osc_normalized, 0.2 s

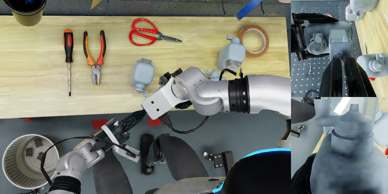R 231 7 153, -1 0 -100, 81 59 -1, 60. L 181 75 142, 58 -81 -5, -3 4 -100, 4. Camera 148 202 876, 10 -18 -98, 0 -98 18

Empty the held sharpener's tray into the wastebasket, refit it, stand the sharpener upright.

[0.000, 0.000, 0.000, 0.000, 0.000, 0.000, 0.52, 0.021, -0.014, -0.005, -0.008, -0.004, -0.011, 1.00]
